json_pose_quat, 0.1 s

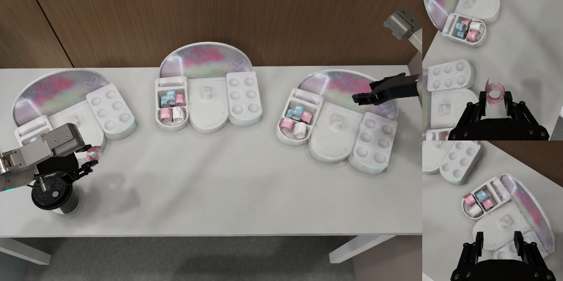R 547 -349 229, 47 33 -82, 57 -82 -1, 45. L 432 230 181, 50 -49 -72, -86 -40 -32, 27. Camera 122 -23 833, 46 0 -89, -1 -100 -1
{"right": {"position": [0.547, -0.349, 0.229], "rotation": [0.092, -0.911, -0.283, -0.285], "gripper": 0.045}, "left": {"position": [0.432, 0.230, 0.181], "rotation": [0.055, 0.749, -0.546, 0.373], "gripper": 0.027}}

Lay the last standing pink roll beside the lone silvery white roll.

{"right": {"position": [0.547, -0.348, 0.229], "gripper": 0.046}, "left": {"position": [0.448, 0.274, 0.187], "rotation": [0.005, 0.671, -0.672, 0.313], "gripper": 0.016}}
